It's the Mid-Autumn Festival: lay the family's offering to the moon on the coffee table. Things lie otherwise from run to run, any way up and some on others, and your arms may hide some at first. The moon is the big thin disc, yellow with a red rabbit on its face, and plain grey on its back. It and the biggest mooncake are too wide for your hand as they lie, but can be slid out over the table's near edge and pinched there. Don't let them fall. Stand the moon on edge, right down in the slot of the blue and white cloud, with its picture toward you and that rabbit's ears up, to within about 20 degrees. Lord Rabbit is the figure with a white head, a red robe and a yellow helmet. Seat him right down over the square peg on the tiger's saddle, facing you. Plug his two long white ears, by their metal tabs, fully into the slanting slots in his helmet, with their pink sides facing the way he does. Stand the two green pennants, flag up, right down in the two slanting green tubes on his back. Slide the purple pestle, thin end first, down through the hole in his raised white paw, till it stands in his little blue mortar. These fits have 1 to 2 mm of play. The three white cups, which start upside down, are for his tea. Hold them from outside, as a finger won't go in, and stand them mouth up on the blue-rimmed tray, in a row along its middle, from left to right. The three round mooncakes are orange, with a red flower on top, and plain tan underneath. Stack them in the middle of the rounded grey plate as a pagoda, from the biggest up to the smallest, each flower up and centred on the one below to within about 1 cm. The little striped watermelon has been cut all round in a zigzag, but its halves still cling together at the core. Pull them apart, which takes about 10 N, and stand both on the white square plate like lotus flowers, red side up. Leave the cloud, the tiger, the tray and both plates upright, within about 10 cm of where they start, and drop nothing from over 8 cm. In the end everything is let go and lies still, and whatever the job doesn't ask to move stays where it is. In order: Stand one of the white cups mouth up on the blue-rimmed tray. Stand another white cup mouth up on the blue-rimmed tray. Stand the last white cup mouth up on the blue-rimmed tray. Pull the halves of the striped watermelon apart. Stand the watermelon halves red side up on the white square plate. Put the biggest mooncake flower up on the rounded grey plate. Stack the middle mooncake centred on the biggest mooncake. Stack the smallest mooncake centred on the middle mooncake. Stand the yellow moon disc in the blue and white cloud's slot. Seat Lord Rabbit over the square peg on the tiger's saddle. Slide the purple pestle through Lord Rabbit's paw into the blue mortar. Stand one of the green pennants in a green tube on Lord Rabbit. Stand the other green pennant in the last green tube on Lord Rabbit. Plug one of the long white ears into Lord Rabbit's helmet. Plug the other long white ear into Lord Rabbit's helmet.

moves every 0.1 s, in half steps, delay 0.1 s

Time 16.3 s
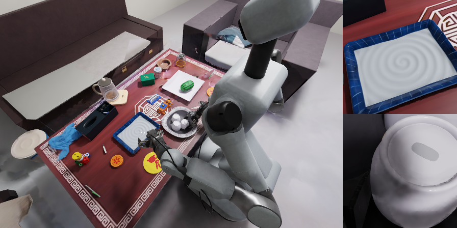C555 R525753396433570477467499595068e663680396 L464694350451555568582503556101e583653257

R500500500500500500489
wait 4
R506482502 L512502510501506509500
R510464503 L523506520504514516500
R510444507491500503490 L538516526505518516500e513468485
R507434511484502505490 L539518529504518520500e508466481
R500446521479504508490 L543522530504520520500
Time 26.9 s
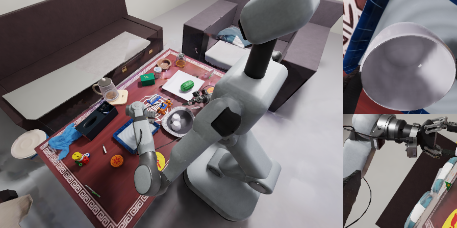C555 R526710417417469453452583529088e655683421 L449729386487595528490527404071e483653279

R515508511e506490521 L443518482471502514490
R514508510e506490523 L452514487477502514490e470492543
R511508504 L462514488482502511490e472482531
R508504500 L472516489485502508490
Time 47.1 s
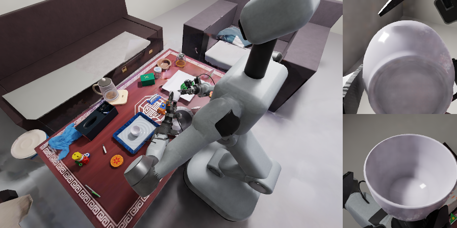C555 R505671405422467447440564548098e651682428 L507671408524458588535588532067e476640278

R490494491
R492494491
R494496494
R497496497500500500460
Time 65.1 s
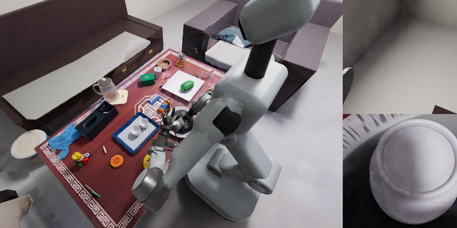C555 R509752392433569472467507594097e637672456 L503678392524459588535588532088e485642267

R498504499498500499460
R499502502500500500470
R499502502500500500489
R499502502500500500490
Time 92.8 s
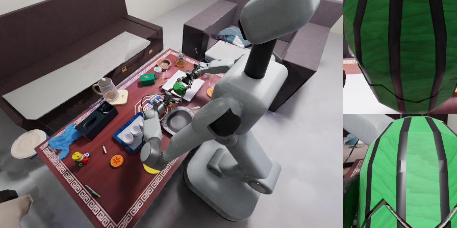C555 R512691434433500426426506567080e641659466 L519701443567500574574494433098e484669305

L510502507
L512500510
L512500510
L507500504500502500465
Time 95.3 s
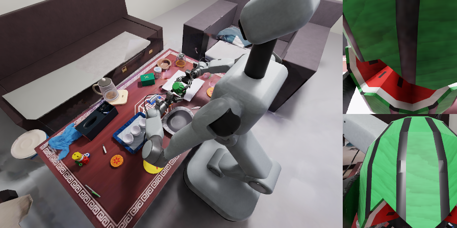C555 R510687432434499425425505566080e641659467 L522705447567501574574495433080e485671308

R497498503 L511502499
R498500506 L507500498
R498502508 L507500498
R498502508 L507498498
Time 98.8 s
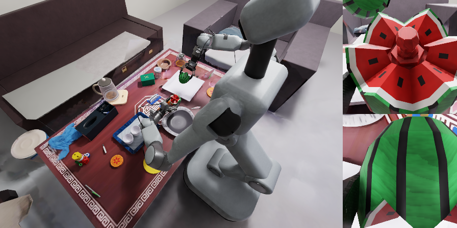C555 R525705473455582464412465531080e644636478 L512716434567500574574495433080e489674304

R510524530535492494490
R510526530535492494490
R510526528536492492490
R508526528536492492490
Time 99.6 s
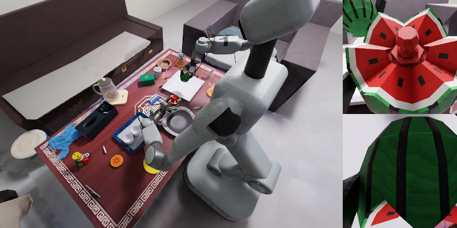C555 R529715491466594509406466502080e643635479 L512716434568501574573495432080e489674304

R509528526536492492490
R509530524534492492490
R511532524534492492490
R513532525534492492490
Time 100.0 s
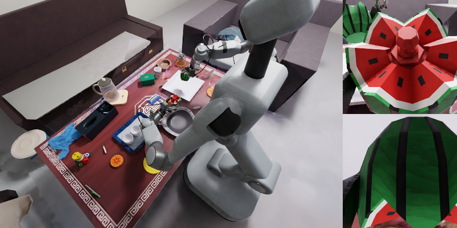C555 R530720499469589534405472488080e641637479 L512716434567500574574494433080e490675304

R513534525534492492490
R513534525534492492490
R514536523534492492490
R515536526534492492490
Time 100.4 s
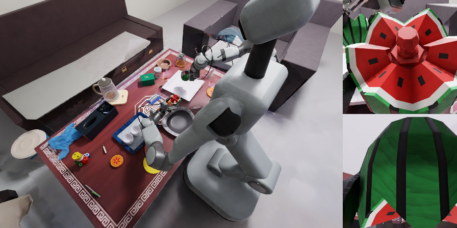C555 R532725506471578555405481476080e638641478 L512716434567500574574495433080e490675304

R516536528535494490490
R517536533535494490490
R515536528530494490490
R516528517519498493490
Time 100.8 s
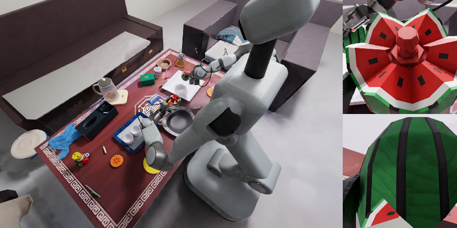C555 R534730514472563572405493468080e635646477 L512716434567500574574495433080e490675304

R510528507510498495490e495524490
R506526508509498497490
R506526506507500498490
R505520506504500499490
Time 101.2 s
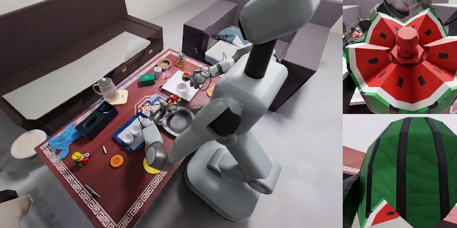C555 R535735515472559576405497467080e634650476 L512716434567500574574495433080e490675304

R503518503504500499490
R504516501505500497490
R504516501
R505514504504498499490
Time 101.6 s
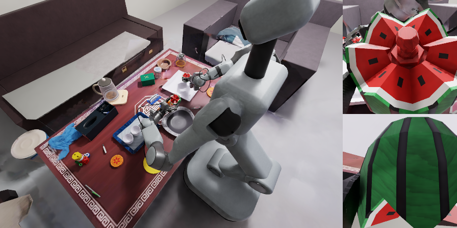C555 R535737516473557577406499467080e632651475 L512716434567500574574495433080e490675304

R505512504
R505514497
R501506498
hold
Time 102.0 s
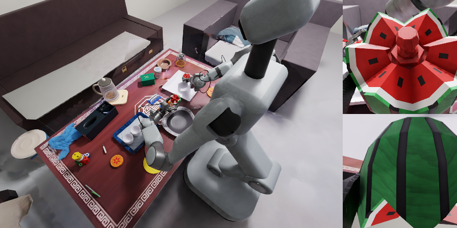C555 R535739517472556578406499467080e632652474 L512716434567500574574495433080e490675304

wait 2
R501506498
R500510500
R502514501
R502514501
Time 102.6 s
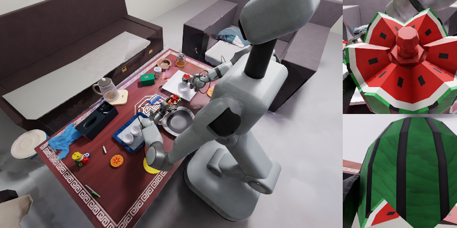C555 R535740517472555578406499466080e632653474 L512716434567500574574495433080e490675304

R502512501
R500512500
R500508500
R501508498
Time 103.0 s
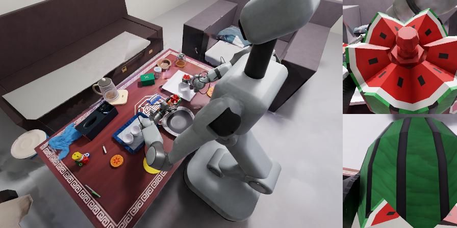C555 R535742517472556578406499466080e631654474 L512716434567500574574495433080e490675304

R500510500
R502512501
R502512501
R502512501e501514490
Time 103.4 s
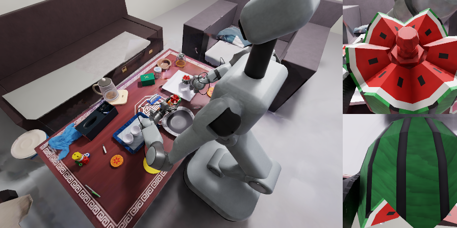C555 R535744517472555578406499466080e631655473 L512716434567500574574495433080e490675304

R501512498e501516490
R503508499
R500504500
R499504502
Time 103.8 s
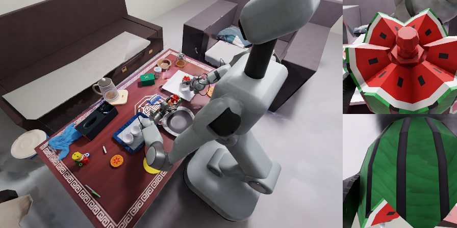C555 R536746516472556578406500466080e631656472 L512716434567500574574495433080e490675304

R499504502
R500500500
hold
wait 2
R500500500500500500514
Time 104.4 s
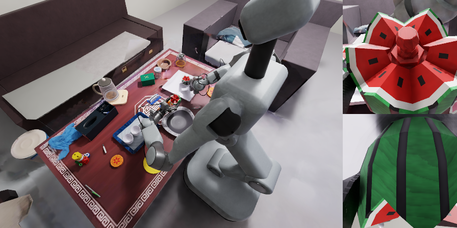C555 R535746516472555578406499466080e631657472 L512716434567500574574495433080e490675304

R500500500500500500514
R500500500500500500512
hold
hold
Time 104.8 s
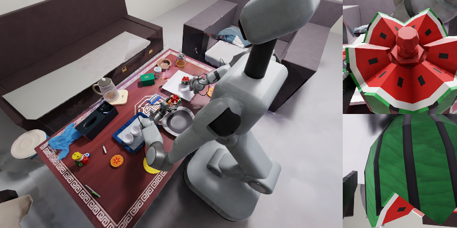C555 R535746517472555578406499466093e631657472 L512716434567500574574495433080e490675304

hold
hold
R504492487
R510482476
R512470460
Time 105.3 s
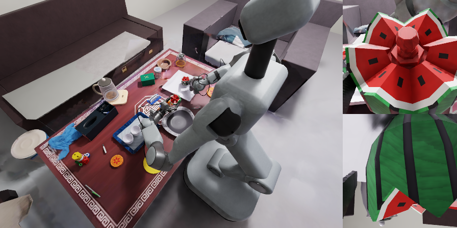C555 R536744514472555579406499467093e632656472 L512716434567500574574495433080e490675304

R515462450
R516450442
R516442440
R508464461e521498494
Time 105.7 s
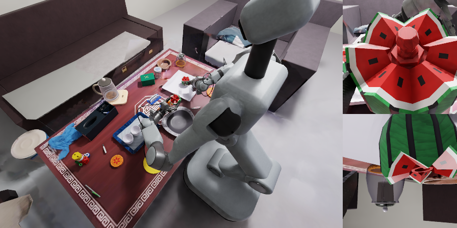C555 R540734505472555579406500467093e635654472 L512716434567500574574495433080e490675304

R499490483e513506491
hold
hold
hold
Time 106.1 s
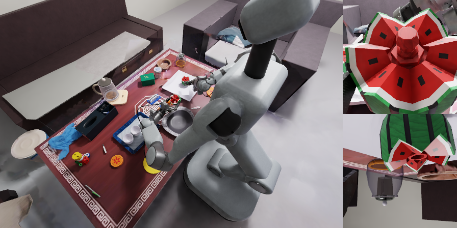C555 R540733503472555578406499467093e638653472 L512716434567500574574495433080e490675304

R521488506494508505500 L502504513496496501490
R544474514489516507500 L504508526493494502490
R556462521486522510500 L510504528495494503490
R557462520486522512500 L510504528494494505490
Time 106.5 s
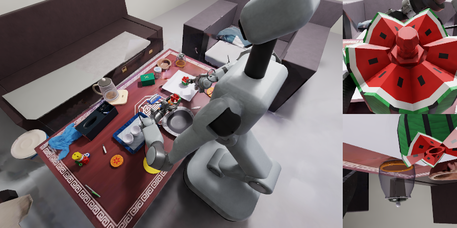C555 R548729505477560577403493476093e642649473 L513718438564504576576493436080e490675304

R535472515491514508500 L507502517
R536474513491516508500e536480492 L507502517497496503490
R550470513486522510500e547468491 L504508526494494505490
R545470516491518510500 L508502521
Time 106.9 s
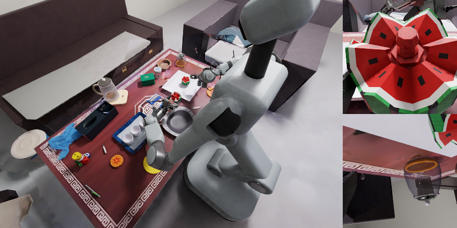C555 R558724508484565574401486491093e650642473 L513719443561509579579493439080e491675305

R541468515491516510500 L507502523495496503490
R553470512484522512500 L505506531492492504490
R543468517491518510500 L507502523497494503490
R540468514491518510500 L509502526497496503490
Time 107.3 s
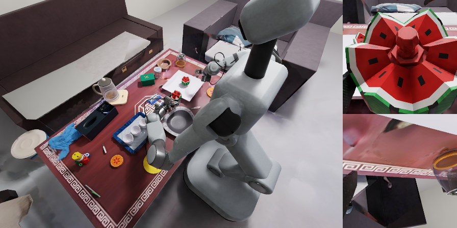C555 R567718511489570570402479505093e658632472 L515720448558513581582492443080e491676306

R553470510484524512500e539444489 L509508532492494504490
R539472516491518508500e528460490 L509502524495496503490e510510507
R536474511491518508500 L509500526496494505490e512510508
R551474503484524512500 L504508535494490506490
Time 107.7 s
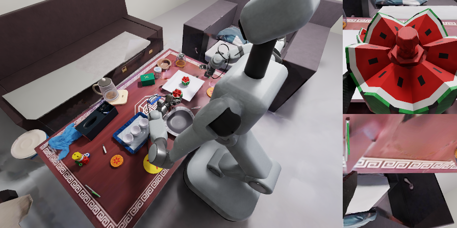C555 R576714512494577563406474522093e665620470 L515722453553519582585492447080e492677308

R559462514485528514505 L512504541492492506490
R556466509484530512505 L514506542492492506490
R551472503484530512500 L511504545492490506490
R546472501485528514500 L512506543492490506490
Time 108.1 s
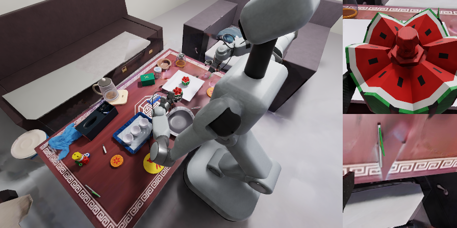C555 R588709512498585553416470545098e670604467 L517725462546527585589492454080e494679312

R547476498484530512500 L514504544492492506490
R546482493484530512500 L514506544492492506490
R541486490483530514500 L511506545492492506490
R540488485484530512500 L511508545492490506490
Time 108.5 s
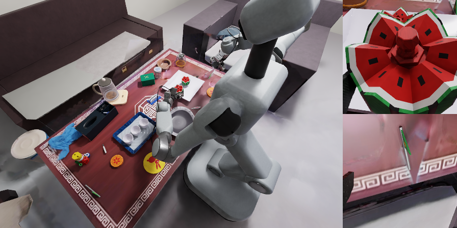C555 R596705509499591541431470566098e673592461 L519727470539535585592493461080e496681317

R535490481484528512500 L511506545492490506490e521516534
R532494476484528512500 L514506544492492506490e522514536
R529496473484530512500 L509504547494490506490
R525500468481530513500e506464475 L505510544491490508490
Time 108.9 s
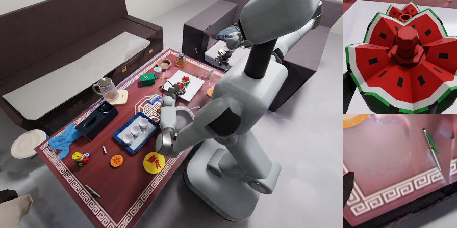C555 R602704503498596528450474583098e677584455 L521730480531542585595495468080e499683325

R523502465481530513500e503462476 L510510543492490506490
R524504463482530511500 L509510545492490506490
R520508456482530511500 L509514540492492506490
R516510455482528511500 L507514538492492506490
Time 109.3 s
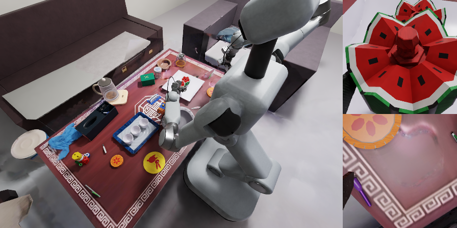C555 R605705494493599516472483594098e678578450 L523732488523549584597497475080e503684333

R514510454484526512500e500470481 L504518528494494505490
R510508461486522510500e494466486 L504518520497496503490e494490527
R514510467488518505500 L498520514497496503490e487488521
R508506481493510502500 L500510508
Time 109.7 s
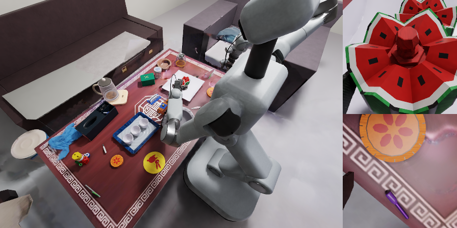C555 R607707486487599507489492599098e678574447 L523736492518553583598498480080e504684338

R505504485495508503500 L502504507
R503504482494510505500e490478497 L500506508499500502490
R506504481494508505500e485474500 L500506508
R509504486495506503500 L498504508499498502490e486490512
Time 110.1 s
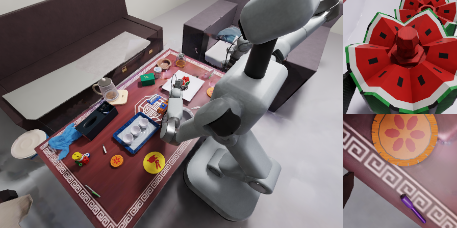C555 R608707482485599504495495600098e678572446 L524738494518553583598499479080e503683340

R504504489495506503500 L498504506e484488512
R504504489496506501500 L498504506
R503502490496508501500e487482502 L496506505499498504490
R505502489495508503500e485478502 L498506506
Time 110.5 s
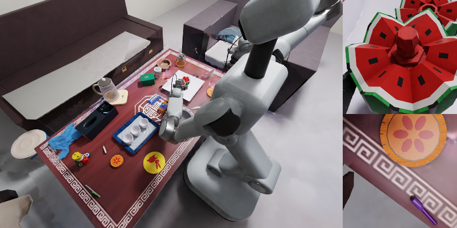C555 R607708480483599501500499600098e677570446 L523739494516554582598500481080e502682342

R506502494 L503502505
R505502497 Le488492505
Le486490504
L496498501
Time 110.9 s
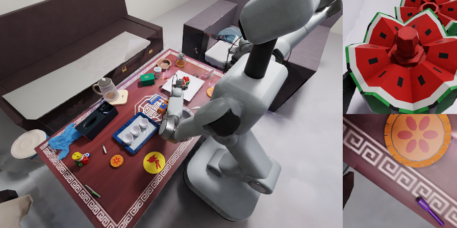C555 R608708479482598500501500600098e675568446 L524739495516554582598500481080e502682343

L496498501
hold
hold
hold
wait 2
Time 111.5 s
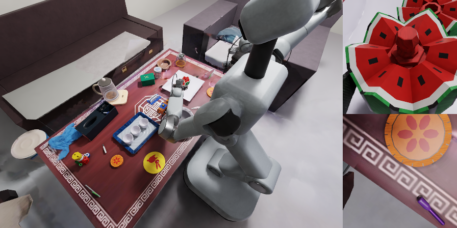C555 R608708479482598500501500600098e675568446 L524739495516554583598500481080e501681343

hold
L500506500
L500510500
L501514498
L504514499
L504516499
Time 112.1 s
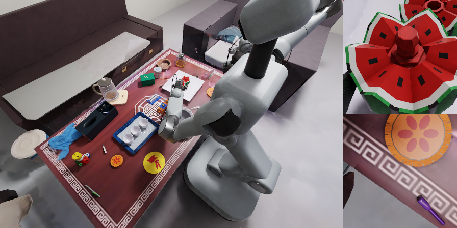C555 R608708479482598500501500600098e675568446 L523741495515554583598501482080e501681343

L505516497e491492508
L505516497e489492507
L500516500
L498514499
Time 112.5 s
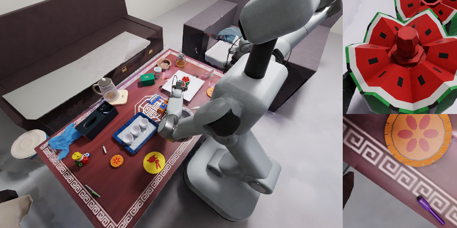C555 R608708479482598500501500600098e675568446 L524744495516554583598500481080e500680344

L500512500
L504512501
L504514499
L504512499
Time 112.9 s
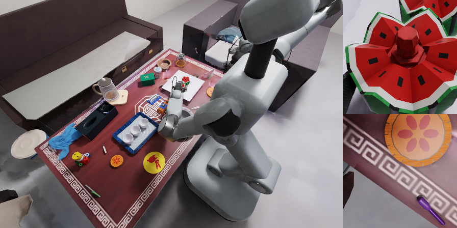C555 R608708479482598500501500600098e675568446 L523745495515554583598501482080e500680345

L505512497e492494506
L505510497e491492508
L501508498
L496510499
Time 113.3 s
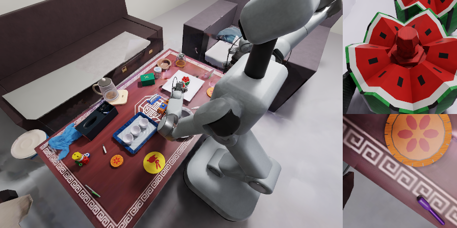C555 R608708479482598500501500600098e675568446 L524746495516554583598500481080e499679346

L496512499
L497514497
L497514495
L500500500500500500490
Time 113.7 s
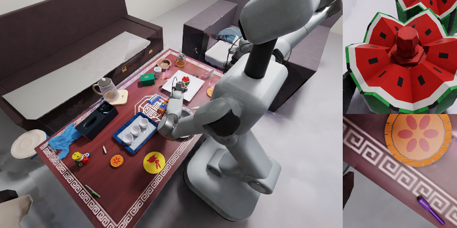C555 R608708479482598500501500600098e675568446 L524747496516553583598500481080e500679346

hold
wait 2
R501500503500510500500 L500502500500500500514
R503500503500522500500 L500502500500500500514
R506500502501528498500 L496494486500500500512
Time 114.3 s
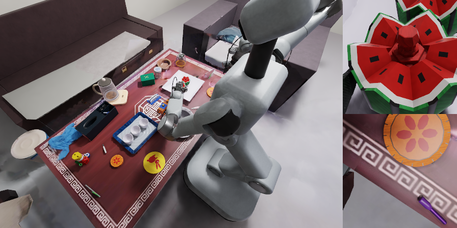C555 R609708480482598502509500600098e675567445 L524746496516553583598500481090e499679345

R506500500501530498500e490482497 L494486471
R504500499500532500500e485476500 L492476458
R506500500500528500500 L496470457
R503500499500518500500 L499472468
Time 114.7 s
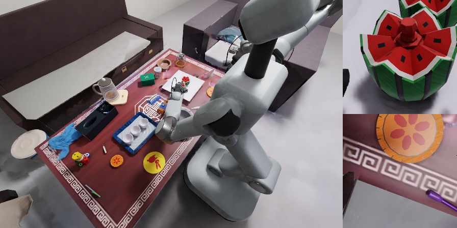C555 R609708480483598506532500595098e674565445 L522742489516553583598501481093e496679339

R503500499500514500500 L501476477
R503500499500512500500e479480508 L500480479
R503500499500510500500e471474512 L498482480
R504500499499508497500 L499486483e486492485
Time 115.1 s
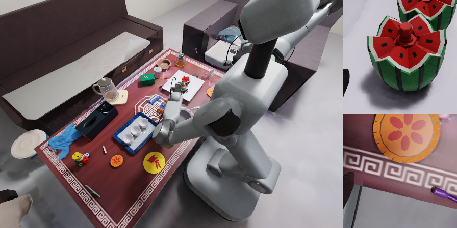C555 R610708480484598508541499591098e673563444 L522737485516553583598501481093e493678334

R501500498499506497500 L500488487e486492490
R500500500500504500500 L501492490
R498500499500504500500e481484509 L501494490
R498500499500506500500e478482510 L499496489
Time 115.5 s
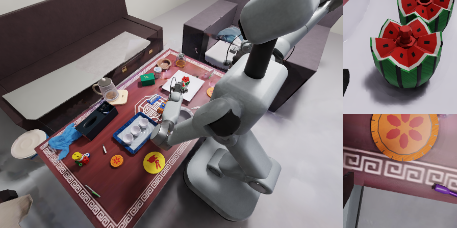C555 R610708480484598508546500589098e671561445 L522735483516553584598500481093e491677332

L499496489
R501500498500504500500 L499494491
L500496494
Re488492505
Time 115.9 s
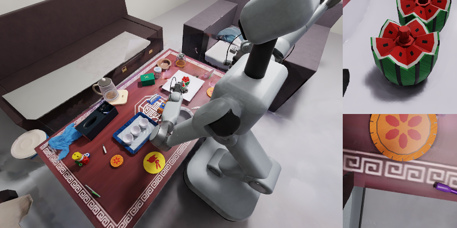C555 R611708480485598509548499588098e668559446 L521733482516553584598501481093e490677330

Re488492505 L499504497
L499504497
L499504497
L499504497
